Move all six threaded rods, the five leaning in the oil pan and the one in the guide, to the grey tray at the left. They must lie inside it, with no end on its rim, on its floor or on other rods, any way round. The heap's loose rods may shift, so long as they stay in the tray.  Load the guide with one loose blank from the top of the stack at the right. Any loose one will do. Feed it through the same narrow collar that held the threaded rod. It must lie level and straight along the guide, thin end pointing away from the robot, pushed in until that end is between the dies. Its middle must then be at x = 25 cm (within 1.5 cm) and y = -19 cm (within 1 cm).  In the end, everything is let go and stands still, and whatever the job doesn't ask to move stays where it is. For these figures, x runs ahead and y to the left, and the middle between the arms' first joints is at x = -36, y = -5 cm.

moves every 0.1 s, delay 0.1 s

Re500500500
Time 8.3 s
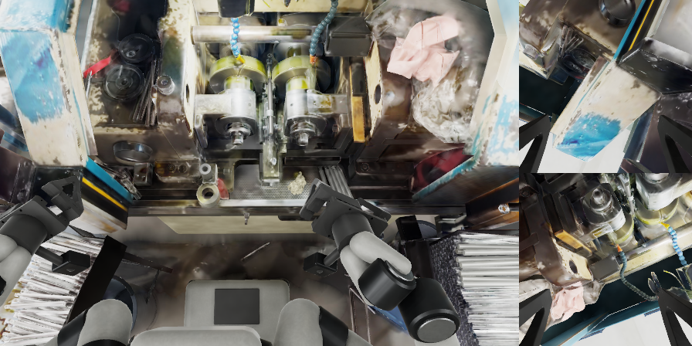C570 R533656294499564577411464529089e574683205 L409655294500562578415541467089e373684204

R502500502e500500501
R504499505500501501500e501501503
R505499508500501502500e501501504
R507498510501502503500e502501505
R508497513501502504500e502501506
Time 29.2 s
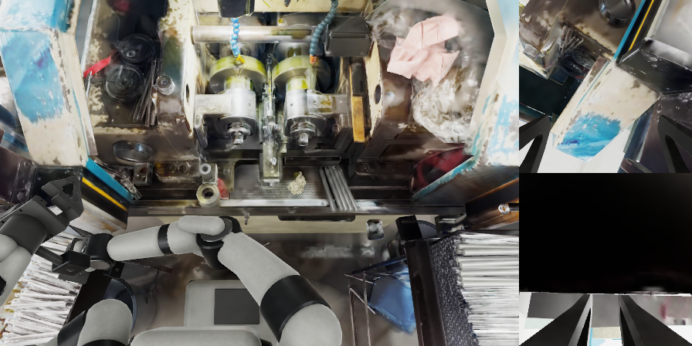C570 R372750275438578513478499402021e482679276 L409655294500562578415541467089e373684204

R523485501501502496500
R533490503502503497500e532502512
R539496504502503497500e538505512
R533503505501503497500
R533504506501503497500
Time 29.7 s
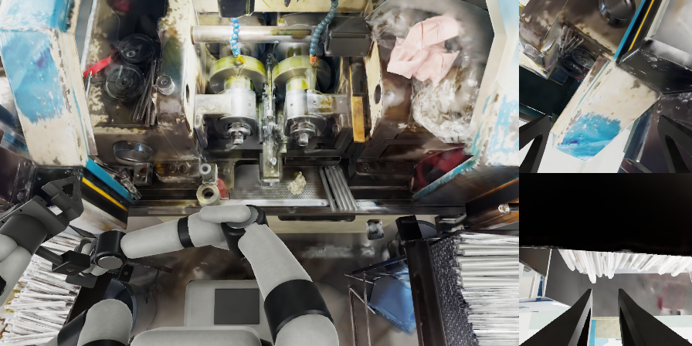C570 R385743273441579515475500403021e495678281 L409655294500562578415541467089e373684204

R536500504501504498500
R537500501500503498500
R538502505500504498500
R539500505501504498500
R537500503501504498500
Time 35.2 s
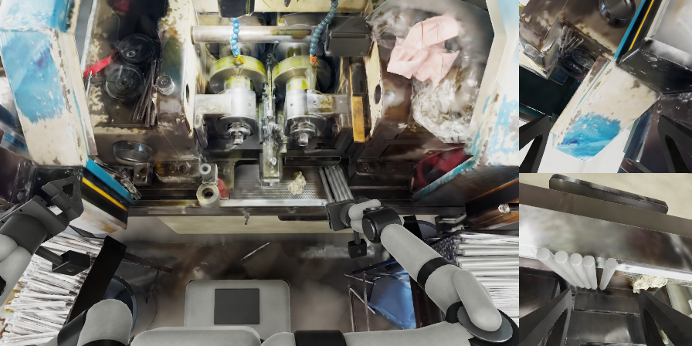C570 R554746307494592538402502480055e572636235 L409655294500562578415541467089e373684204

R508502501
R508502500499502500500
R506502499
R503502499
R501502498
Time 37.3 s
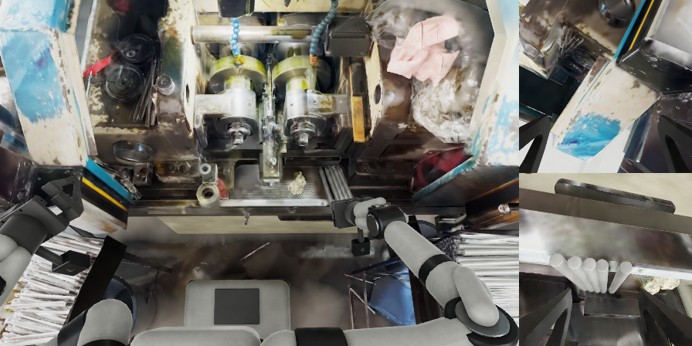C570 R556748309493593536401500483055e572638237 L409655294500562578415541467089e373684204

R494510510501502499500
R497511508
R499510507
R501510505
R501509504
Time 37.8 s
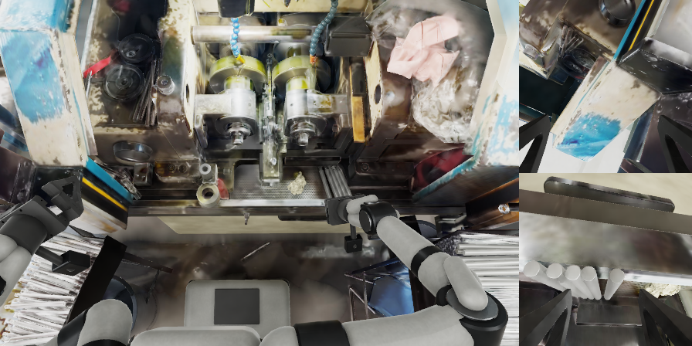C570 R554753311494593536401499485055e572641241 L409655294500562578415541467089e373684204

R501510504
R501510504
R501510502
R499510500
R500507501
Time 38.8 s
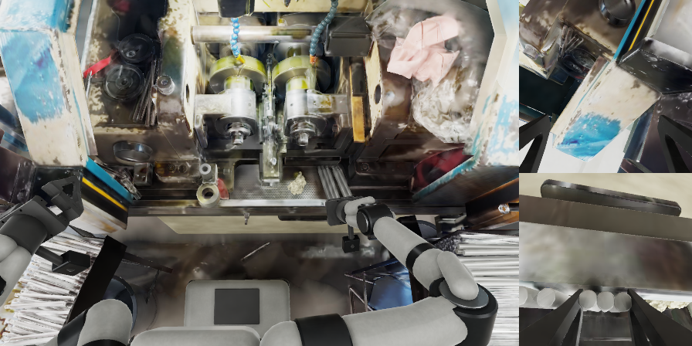C570 R554758312494593536401499485036e572644244 L409655294500562578415541467089e373684204

R501500502501500499465
R500501502501499499466
R501498501
R500496500
R501490498
R500485495
R503482496
R505480499
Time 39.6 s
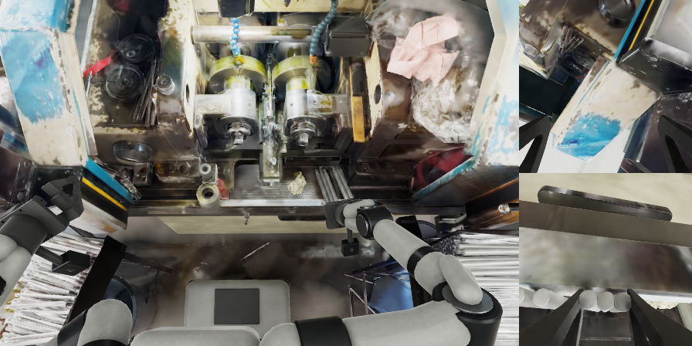C570 R553756308493594535401498484035e572643242 L409655294500562578415541467089e373684204

R504482504503501499490
R503485506503501499490
R503490507
R503492506
R502493507
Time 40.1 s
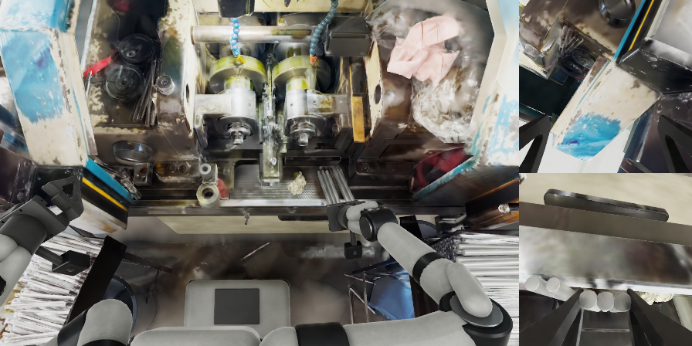C570 R553752306493594534401499485035e572640239 L409655294500562578415541467089e373684204

R502494507
R502494507
R502493508
R502494508
R502494508
R502494508
R502493508
R502494508
R502494507
R501495506
R501495506
R501495506
R501495506
R501495506
R501496505
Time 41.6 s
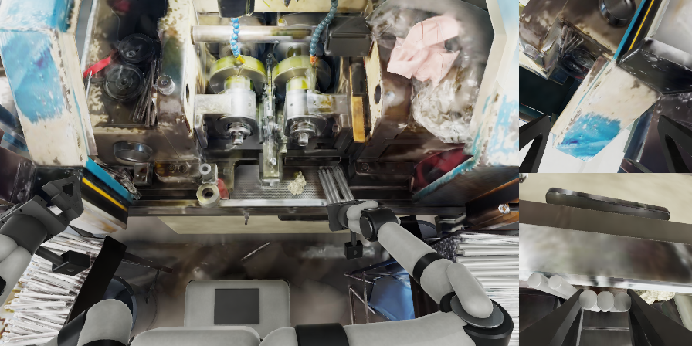C570 R554751307494594535401499485035e572639238 L409655294500562578415541467089e373684204

R501497505
R501498503
R500498503
R501498502
R501498502
R501499502
R500499502
R500499502
R500499502
R500499502
R500499502
R500499502
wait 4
R496498497501498500490
R493495493502497500490
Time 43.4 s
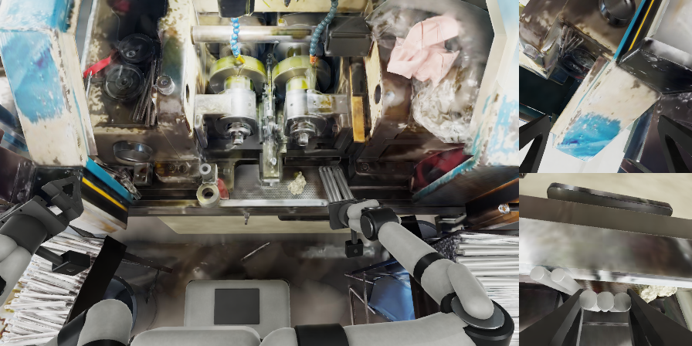C570 R554750308494593537401500485035e572639238 L409655294500562578415541467089e373684204

R484491483504494501490
R480488476505492501490
R487492482503495501490
R487491485503495501490
R482488483505492501490
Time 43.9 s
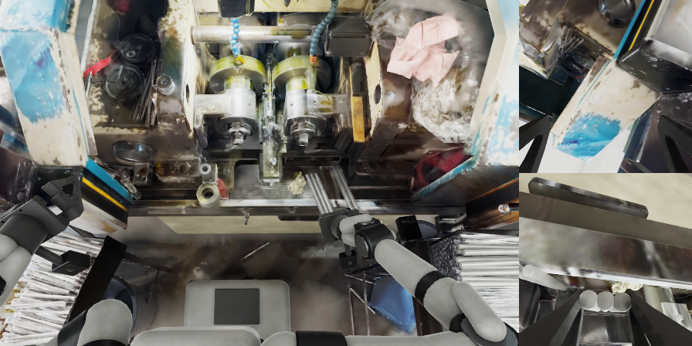C570 R546746301489590542403500476035e572635231 L409655294500562578415541467089e373684204

R476488477505491502490
R472491477504490503490
R471491480504490502490
R471492483503490502490
R468495485502489502490
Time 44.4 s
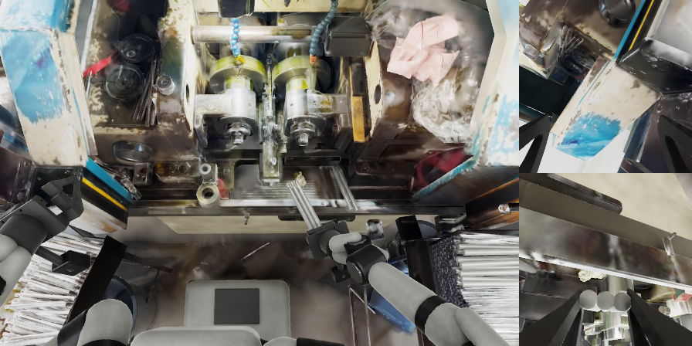C570 R533741291479586547409501459035e572632223 L409655294500562578415541467089e373684204

R467497486502488502490
R464498486502488503490
R462499485501488503490
R461499486501487502490
R461499486501487502490
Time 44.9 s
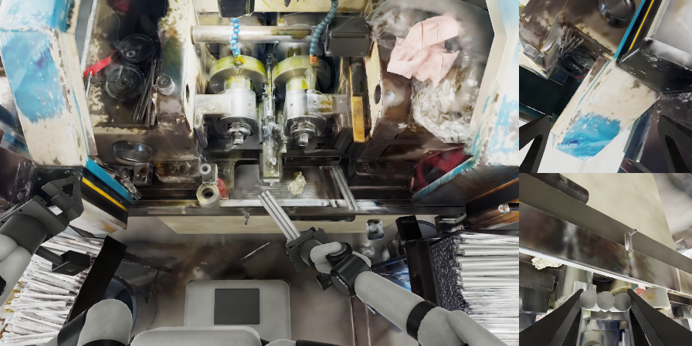C570 R518739286468583545419501442035e572632224 L409655294500562578415541467089e373684204

R461500486501488502490
R462501487501488502490
R463501486501489502490
R461502486500490502490
R460502486499491502490e493505530
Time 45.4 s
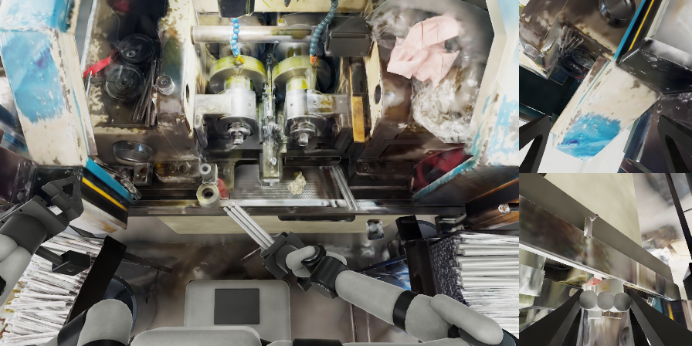C570 R501738282459581542430501428035e571635232 L409655294500562578415541467089e373684204

R461502488499491501490e491504531
R461500491501491501490
R461501494501492501490
R461502489499492502490
R461503486498492502490
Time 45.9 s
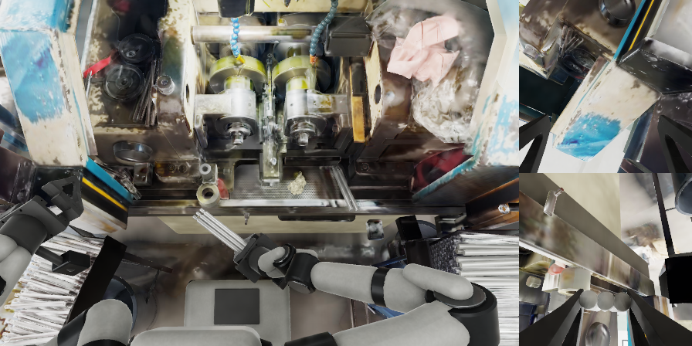C570 R483738280452579538440502420035e567639246 L409655294500562578415541467089e373684204

R461504487498492501490
R462502489499493502490e482510533
R461502488499492502490e479510533
R462502490500492501490
R463501492501492501490
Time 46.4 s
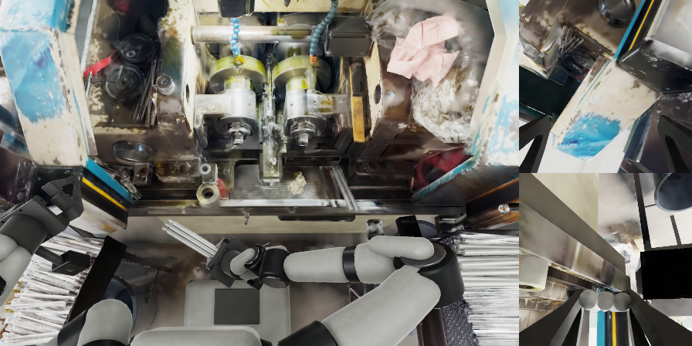C570 R465739278446578532450501414035e560645260 L409655294500562578415541467089e373684204

R463503489500492501490
R464505488499492501490
R464503489499493501490
R463502488499493501490e473513523
R462503488499492501490e470514522
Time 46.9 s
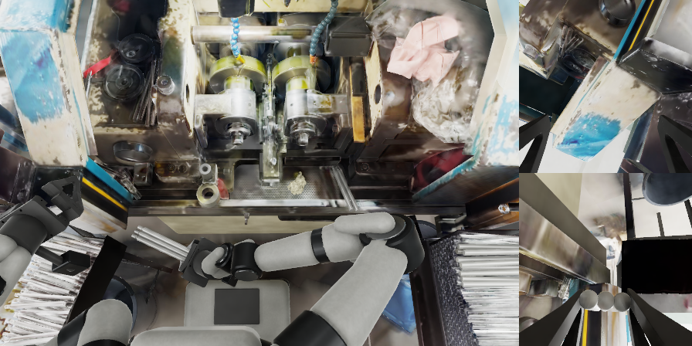C570 R450739276442577527458501409035e551651270 L409655294500562578415541467089e373684204

R463502489500492502490
R462500491500493502490
R462503489499493500490
R464503489499493500490
R462501491500495501490
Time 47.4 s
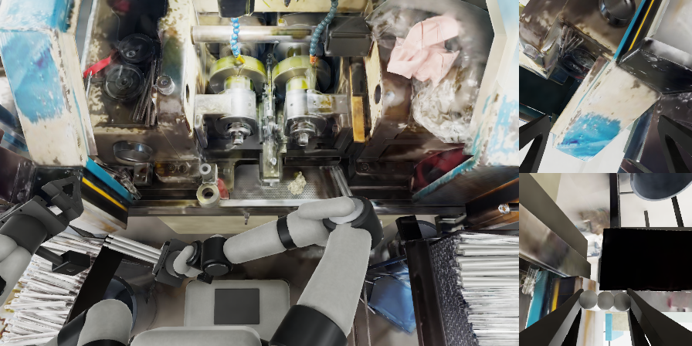C570 R433740275438576522468501405035e537657279 L409655294500562578415541467089e373684204

R462503492499496501490
R463503493499496501490
R462502492499496501490
R460503493499497500490
R462502493
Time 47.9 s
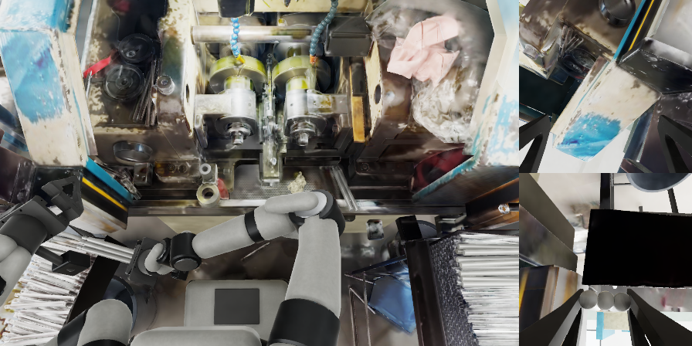C570 R414742275437576519473502404035e521664284 L409655294500562578415541467089e373684204

R461501493
R460502493499497500490
R462501493499497500490
R461499493499497501490
R459500490498497501490
